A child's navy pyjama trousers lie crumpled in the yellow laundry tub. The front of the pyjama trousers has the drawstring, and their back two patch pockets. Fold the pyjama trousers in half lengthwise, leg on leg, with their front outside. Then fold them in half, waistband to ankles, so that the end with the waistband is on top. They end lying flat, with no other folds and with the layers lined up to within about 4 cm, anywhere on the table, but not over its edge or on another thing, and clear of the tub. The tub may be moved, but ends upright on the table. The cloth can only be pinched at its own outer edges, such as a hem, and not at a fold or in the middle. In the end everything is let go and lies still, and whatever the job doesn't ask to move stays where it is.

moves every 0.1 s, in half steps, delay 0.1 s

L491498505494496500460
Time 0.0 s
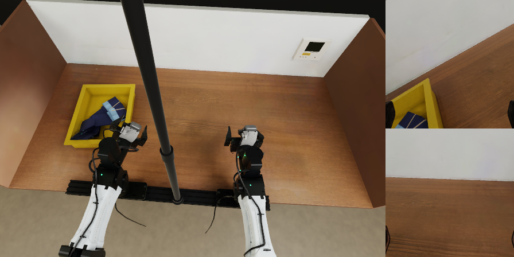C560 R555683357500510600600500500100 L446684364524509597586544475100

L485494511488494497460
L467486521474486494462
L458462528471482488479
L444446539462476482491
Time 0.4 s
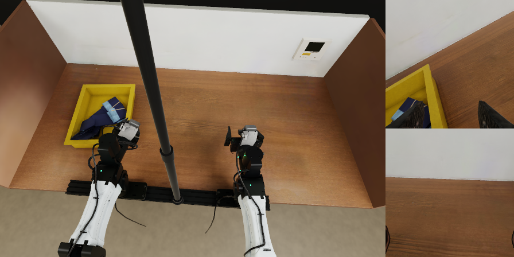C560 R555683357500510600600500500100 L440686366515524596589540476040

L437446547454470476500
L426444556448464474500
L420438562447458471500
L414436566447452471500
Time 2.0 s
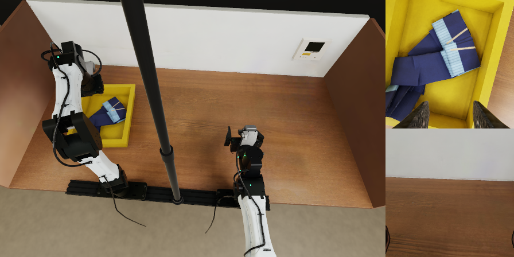C560 R555683357500510600600500500100 L406671388491593535596499527040

L490492509
L492494508
L495496502
hold
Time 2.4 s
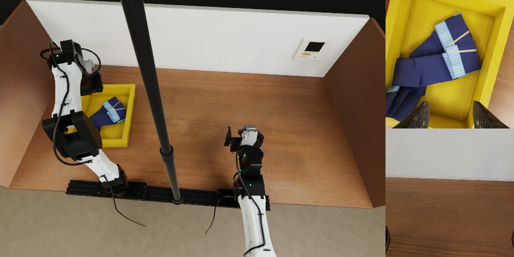C560 R555683357500510600600500500100 L405670389490593535596500529040

hold
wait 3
L501514503496498498492
L502528505494496500492
L503570508482488497500
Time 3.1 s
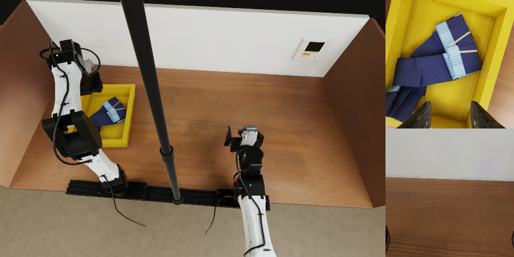C560 R555683357500510600600500500100 L404670389490593534595500530034

L506608511472482495500
L512652512459474494500
L518674508452470491500
L517668505453468493500
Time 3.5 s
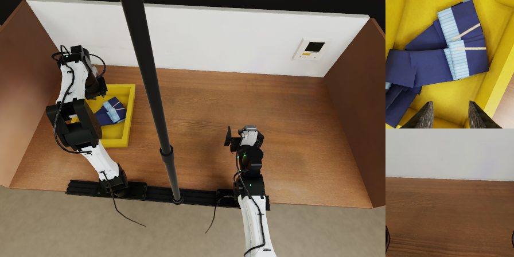C560 R555683357500510600600500500100 L404686393490598519592502539033

L514654504458468495500
L512608503470476498500
L510568507483482499500
L506524511497490503500
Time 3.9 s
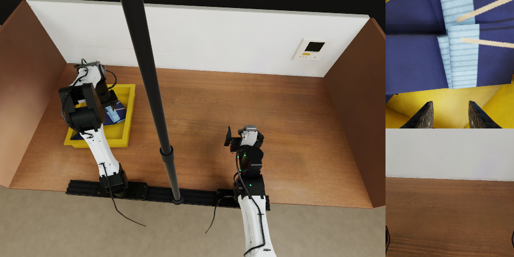C560 R555683357500510600600500500100 L406710393493600493586509551033

L507504509
L508500508
L508500506
L508500506
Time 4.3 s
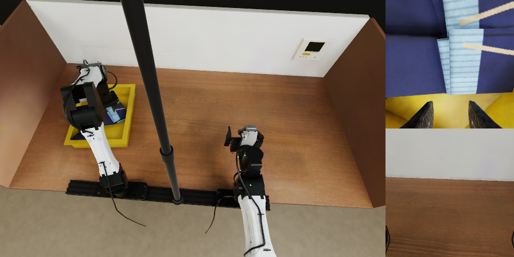C560 R555683357500510600600500500100 L406712393493599492583510554033

L508502506
L507502505
hold
hold
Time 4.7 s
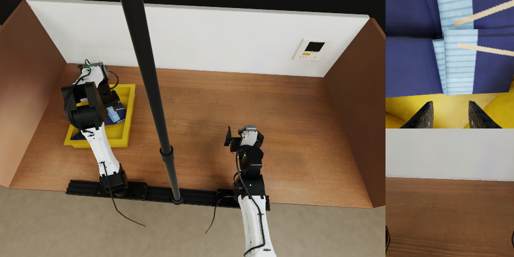C560 R555683357500510600600500500100 L407712394492599492584511553033

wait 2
L499514497501500503500
L500526496505500504500
L502550486503500508500
L503566473501500509500
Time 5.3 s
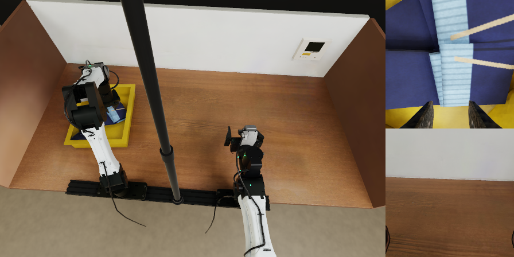C560 R555683357500510600600500500100 L406716396489599498584510554033

L503548473500500506500
L500528474
L499508482
L500502485
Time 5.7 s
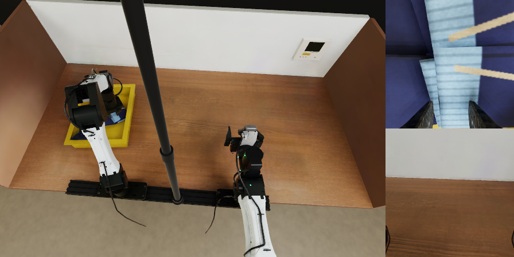C560 R555683357500510600600500500100 L406723395487599499583512554033

L501502483497500501467
L501502483497500501467
L501502481498500499488
L501500481498500499488
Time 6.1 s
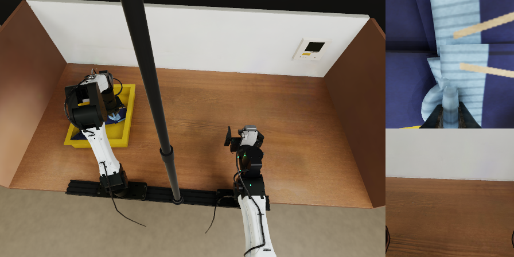C560 R555683357500510600600500500100 L406724395486599498583513554013

L501496487498500499488
L500494494
L500496496
L500496496
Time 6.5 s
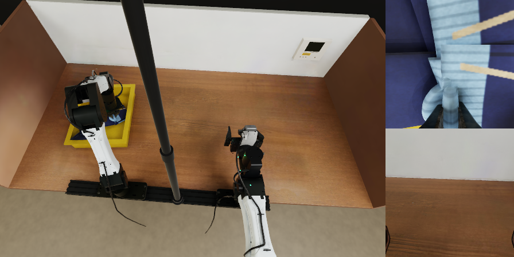C560 R555683357500510600600500500100 L406724394486599498583513554013

L499496497
hold
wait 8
L501492503
L501486503
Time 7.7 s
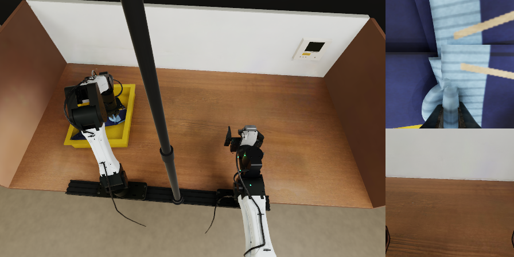C560 R555683357500510600600500500100 L406723393486599498583513554012

L500472504
L499460508504502500490
L500444515508512501490
L503432519509522499490
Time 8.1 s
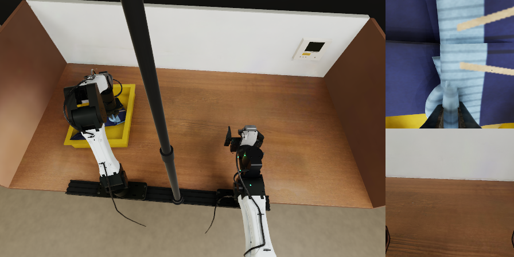C560 R555683357500510600600500500100 L407720391487599495584514553012

L510424517509540499490
L516418520510552498490
L525416517510572498490
L532416518510588498490
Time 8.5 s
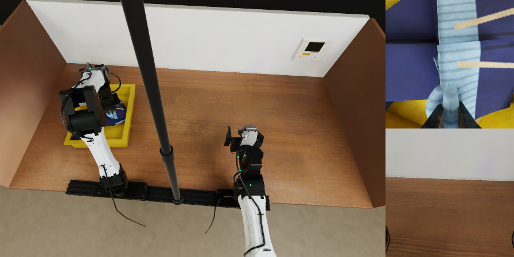C560 R555683357500510600600500500100 L407709391486599499592513538012

L537420516509606499490
L541424515509620499490
L546426515510630502490
L548428514511636505490
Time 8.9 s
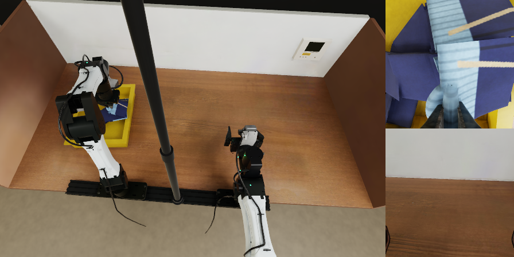C560 R555683357500510600600500500100 L411696390488599509599513490012

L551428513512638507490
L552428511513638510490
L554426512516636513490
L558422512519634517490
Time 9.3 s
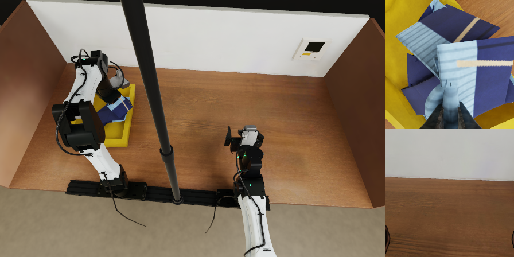C560 R555683357500510600600500500100 L416686389492598519572519433006

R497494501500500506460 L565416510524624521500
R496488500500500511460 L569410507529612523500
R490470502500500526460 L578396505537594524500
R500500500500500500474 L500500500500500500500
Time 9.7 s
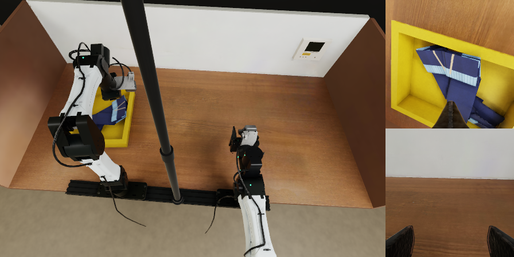C560 R555684357500511599600502500055 L425673389497594534519534408000

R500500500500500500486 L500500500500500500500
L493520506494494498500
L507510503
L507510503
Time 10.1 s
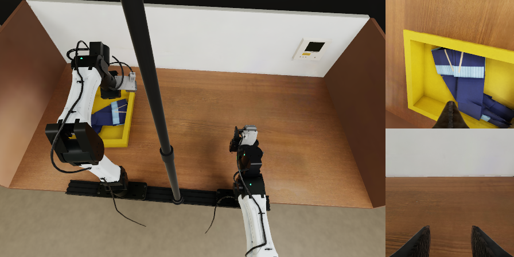C560 R554684357499512599600504501035 L425669388497593538514538408000

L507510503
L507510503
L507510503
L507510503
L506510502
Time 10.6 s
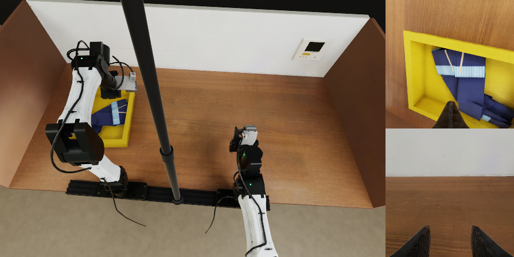C560 R554684357499512599600504501035 L426669388497593538514538408000

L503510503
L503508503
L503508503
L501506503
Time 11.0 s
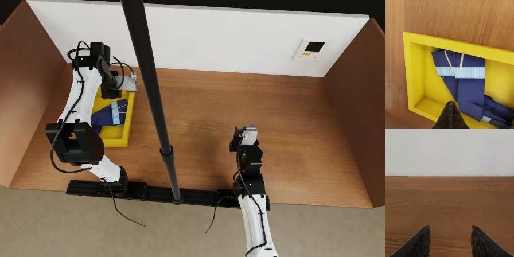C560 R554684357499512599600504501035 L426670388497593537513537408000

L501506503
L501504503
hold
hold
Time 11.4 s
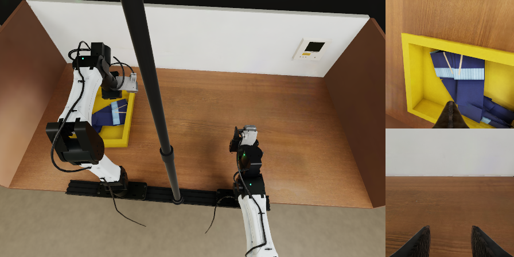C560 R554684357499512599600504501035 L426671388498593537513536408000

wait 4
L496508500499490497532
L491516501498480495532
L480540500494456489518
L470562498490432483500
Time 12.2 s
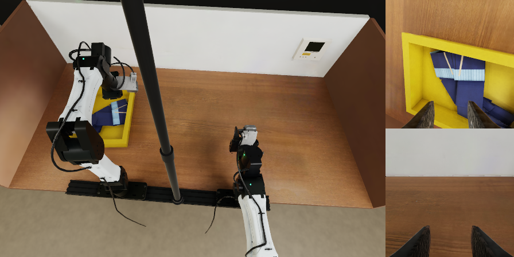C560 R554684357499512599600504501035 L426672389498593537519536409031

L458584497488404477500
L443596496489384476500
L438602493489370476500
L438604493489364476500
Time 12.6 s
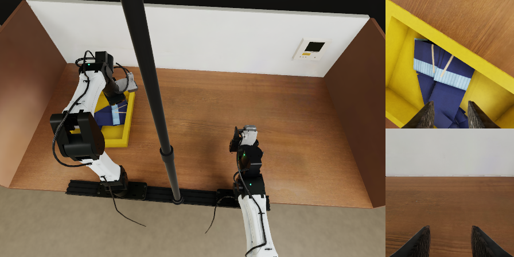C560 R554684357499512599600504501035 L423685390495595530557527422031

L438602493491360479500
L438602493494358482500
L441590490495368487500
L446580488495380491500
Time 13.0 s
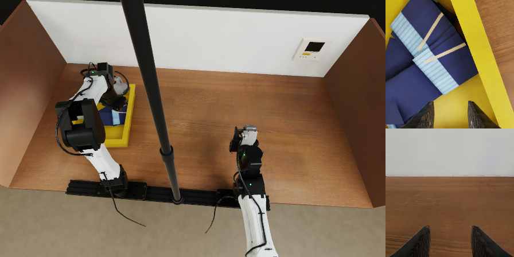C560 R554684357499512599600504501035 L416703390491598520595514472031

L455556489497406497500
L463538491498428499500
L472518490499454502500
L477508492498470504500
